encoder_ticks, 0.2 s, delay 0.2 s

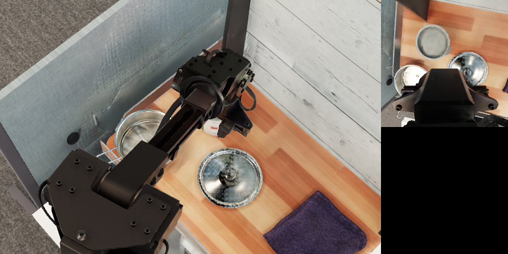R joints 21 12 17 7 58 3, 298 133 103, 3 12 -99, 24 -96 -11, 23. Camera 17 -147 852, 30 35 -89, 76 -65 0
2287,2185,2241,2130,2712,2078,23

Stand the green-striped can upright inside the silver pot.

2263,2285,2129,2159,2754,2050,23
